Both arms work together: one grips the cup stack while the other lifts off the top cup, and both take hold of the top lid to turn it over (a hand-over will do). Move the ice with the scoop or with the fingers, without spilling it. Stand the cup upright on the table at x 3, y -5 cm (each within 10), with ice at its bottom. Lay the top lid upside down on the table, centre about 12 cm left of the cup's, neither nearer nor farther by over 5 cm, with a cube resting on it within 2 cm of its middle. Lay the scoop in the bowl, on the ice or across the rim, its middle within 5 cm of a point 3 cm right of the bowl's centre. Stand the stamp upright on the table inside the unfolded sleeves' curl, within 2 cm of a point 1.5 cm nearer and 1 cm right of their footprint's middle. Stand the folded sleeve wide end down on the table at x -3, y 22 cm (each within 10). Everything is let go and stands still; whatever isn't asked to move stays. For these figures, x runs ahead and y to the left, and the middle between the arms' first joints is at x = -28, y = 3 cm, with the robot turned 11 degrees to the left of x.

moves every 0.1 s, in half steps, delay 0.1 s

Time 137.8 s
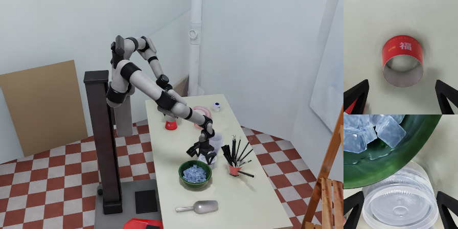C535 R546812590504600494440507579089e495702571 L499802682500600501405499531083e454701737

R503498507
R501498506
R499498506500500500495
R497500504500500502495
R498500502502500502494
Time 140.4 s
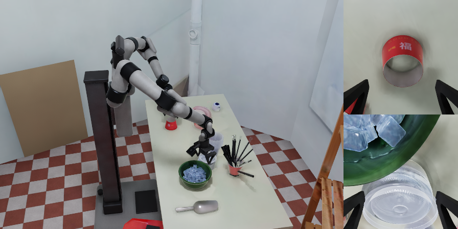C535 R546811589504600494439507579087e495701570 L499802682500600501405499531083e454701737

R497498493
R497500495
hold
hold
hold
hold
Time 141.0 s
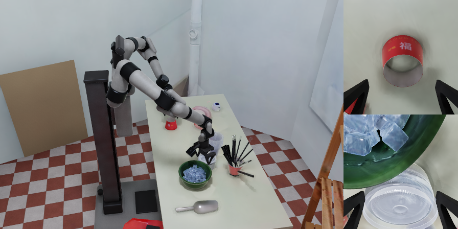C535 R545810588504600494439507579087e494700569 L499802682500600501405499531083e454701737

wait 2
R498492500 L503500494494500501495
R494486499 L506498489488498500495
R490478500 L512496486482494501494
R488474498502504502500 L509498479477494503494
R488474496 L509498479477494503494
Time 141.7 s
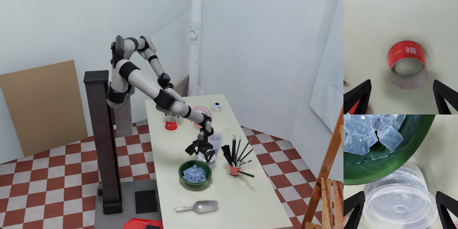C535 R544807589504600496439506579086e493698568 L501800679499600491405501530076e452701738

R486478496503508505500 L511498479477494503494
R484482502507512507500 L513498480475492502494
R483484505509514507500 L515500480475492502494
R491490505505508505500 L505504491486494502494
R495492507509510505500 L507502491486494502494
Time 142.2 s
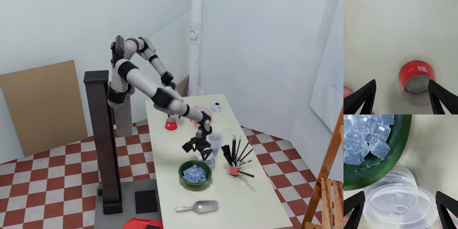C535 R539803589499600500445499584086e491695565 L504798672498596471403505526064e450703740

R492490513513516508500 L511498481480494501494
R486490514515520510500 L519496479476492500494
R489496506509512507500 L508502489486494502494
R491496507509512507500e494510485 L507502491486494502494
R488492512515516510500e493512481 L513498482477494503494
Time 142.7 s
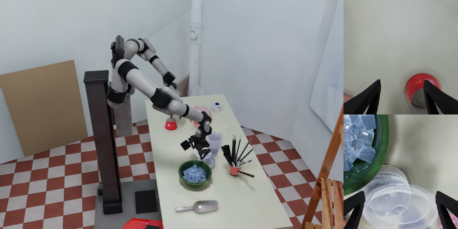C535 R537801592494599509455489589086e490694564 L506796667498590456403508521052e450706741

R482494511517520511500 L517498480473492502494
R485500506509512507500 L510504489486494502494
R491496509509510507500 L508504487486494502494
R489490517513516508500 L513496480477492503494
R486490514515520510500 L517496478473492502494
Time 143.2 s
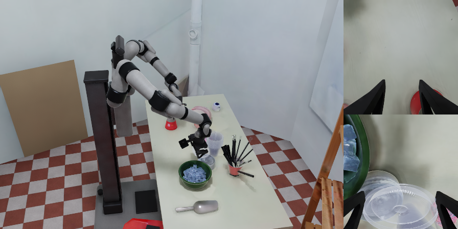C535 R534800595489597521468477592086e488696561 L509794663498581441402509515041e450709741

R491496505509512507500 L508502485486494502494
R493496509509510505500 L509502483486494502494
R490492515513516508500 L514496476477494503494
R488490512517520511500 L518496474473492502494
R493494509511512508500e492510485 L510500485484494502494
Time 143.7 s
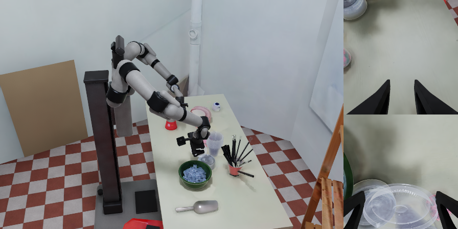C535 R531798597485594532483465592086e487696558 L513792658500569428401510509029e450714741

R493494509509512505500e490512484 L509500483484494502494
R486494512513516510500 L517494478478494501494
R482496509514518512500 L518496474473492502495
R493496507509510505500 L509500481483494503500
R493494505509512505500 L509502481483494503500
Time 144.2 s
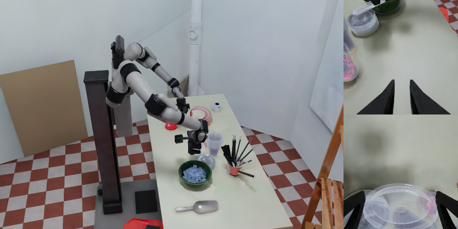C535 R528797600484588544497455589086e484697555 L515791654502556417401509504019e450720740

R488492512513516508500 L516496478478494501500
R486492514515518510500 L516496474473492502500
R491496509509512507500 L507500483483496503500
R489498506509512507500 L511500483483496503500
R486494512513516508500 L517494480477494503500
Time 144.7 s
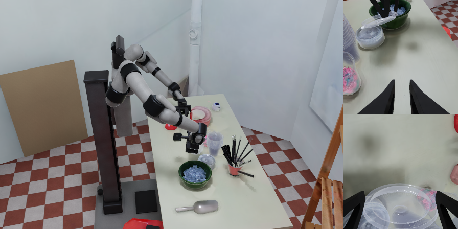C535 R526794602485583553510448585086e482697553 L519789649505542409400508498018e451726738

R482494513517518511500 L514494474475494504500
R487498508511512508500e488510486 L503500480485496504500
R489498508509510507500e488512486 L509500483484496502500
R490492513513514510500 L515494480478494501500
R488492512516516513500 L514496472473494504500
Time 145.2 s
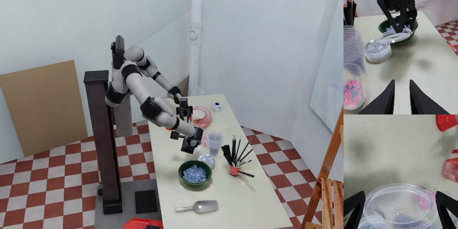C535 R522793605486576564524440576086e480699550 L522787645509526404401507492018e452733735

R493496507509510507500 L503500480483496503500
R492494511513508508500 L507498483483496503500
R489486521518510513500 L515492480477494503500
R487488518518512515500 L514496478477494503500
R489488519520510515500 L505500479481496503500
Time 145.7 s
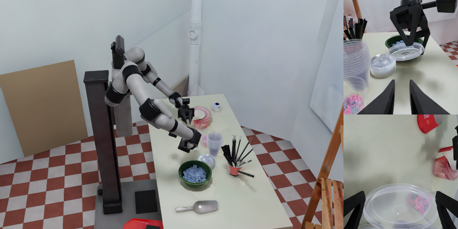C535 R520791609486566574537434566086e479701549 L525785640513509401401503488018e452741731

R489486521524510518500 L506500487486496502500
R489492519520508517500e497528493 L507500491490496502500
R494486523520508515500e497530493 L503502494
R488486523522508517500
R485494516518506517500 L500504502
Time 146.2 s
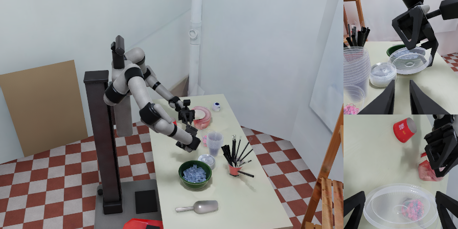C535 R518787615485550586551430550086e479705549 L526784637514500401401501486018e452746728

R489494517516506515500 L500504502
R493490517518508513500
R493488519518508513500
R494494513512506512500
R496492514513504510500e493522493 L502504502
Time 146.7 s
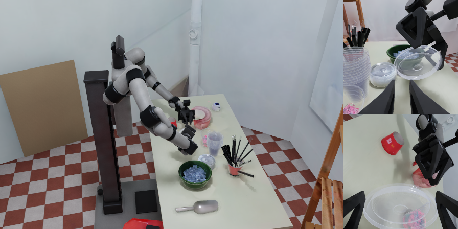C535 R515785618485536592562431537086e478709549 L526784637515500401401501485018e452746728

R492494513513504510500e491526493
R488496512513504510500
R491494509511504510500
R495492509511504510500
R495494507509502507500
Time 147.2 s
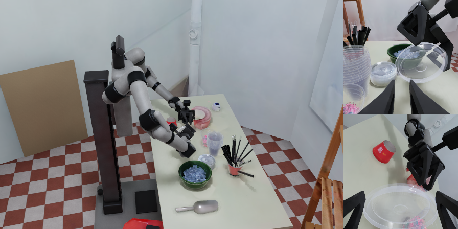C535 R514783621487525596569433527086e478713548 L526785637515500401401500485018e452746728

R493498507507502507500
R495498509507502507500
R495496509509502505500
R495498507509502507500e493520495
R497496508509504507500e491520495
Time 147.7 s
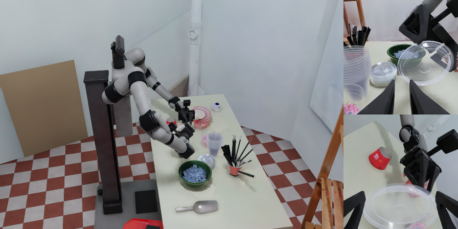C535 R513782623488519597573435522086e478715548 L526785637515500401401500485018e452746728

R495494509509502505500
R495494505507502505500
R499494508509504505500
R499492508509504505500
R495494507509502507500
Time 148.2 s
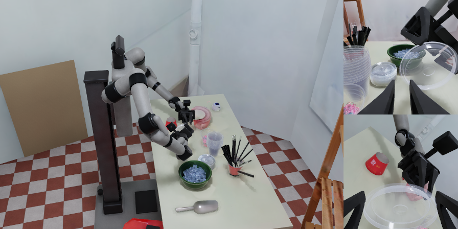C535 R512782625489513599576438516086e477718548 L526785637515500401401500485018e452746728

R499494506506502503500
R497498504
hold
hold
hold
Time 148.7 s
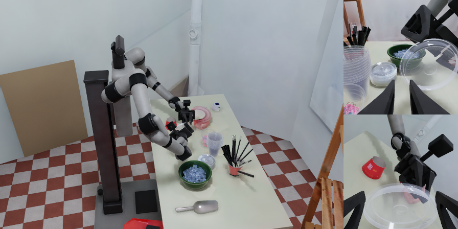C535 R512780626490509599578439513086e476718548 L526785637515500401401500485018e452746727

hold
L503502480
L507504467
L506504460
L504506474
L503508480
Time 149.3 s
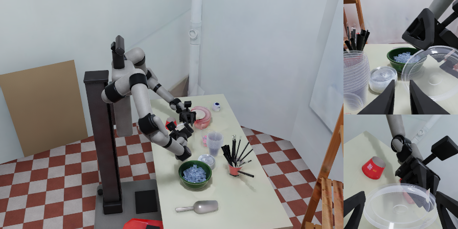C535 R512780626491509599578439513086e476719548 L528783632514498401401501486018e454748725

L501510482
L499508482
L498508484
L500510486
L500510486
